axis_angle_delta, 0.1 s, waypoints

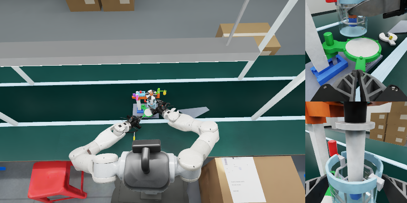R 555 -29 143, 72 65 -25, 67 -74 0, 72. L 460 65 84, 62 -63 -47, -72 -70 -1, 0. Camera -152 -30 1395, 50 0 -86, -2 -100 -1

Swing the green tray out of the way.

right position: 0.0 0.0 0.0; rotation: -0.82 0.41 -0.41 0.1; gripper: 3.1
left position: 0.0 -4.0 -0.1; rotation: -0.13 -0.02 0.99 2.0
